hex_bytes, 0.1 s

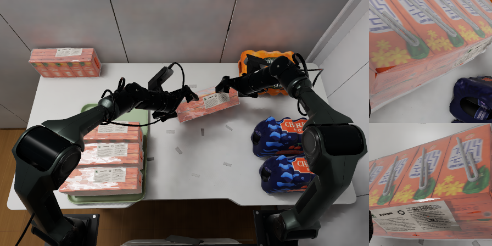R 176 723 440, -50 84 21, 87 48 14, 100. L 19 716 378, 66 70 26, 66 -71 23, 100. Camera 862, 2 92 40, 100 -2 0

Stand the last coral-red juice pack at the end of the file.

83581F8487FF7F98190128357AB83D8257F27ED002
